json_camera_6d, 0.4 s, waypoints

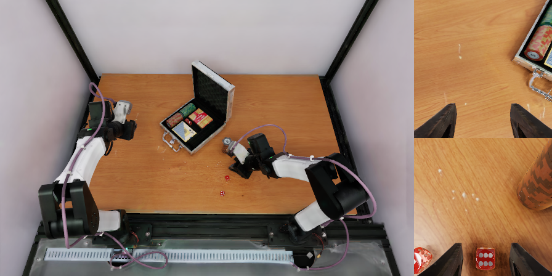R 108 104 1022, -54 12 83, 52 -72 45, 39. L -296 -50 968, 15 -20 97, 97 21 -11, 46. Camera 952, -1 -52 -85
{"right": {"position": [0.108, 0.104, 1.022], "rotation": [-0.657, -0.679, -0.328, 0.523, -0.724, 0.450], "gripper": 0.039}, "left": {"position": [-0.296, -0.050, 0.968], "rotation": [0.176, -0.957, -0.229, 0.972, 0.205, -0.111], "gripper": 0.046}}

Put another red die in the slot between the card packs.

{"right": {"position": [0.108, 0.104, 1.022], "rotation": [-0.657, -0.679, -0.328, 0.522, -0.724, 0.452], "gripper": 0.004}, "left": {"position": [-0.296, -0.050, 0.968], "rotation": [0.177, -0.957, -0.230, 0.972, 0.206, -0.112], "gripper": 0.046}}
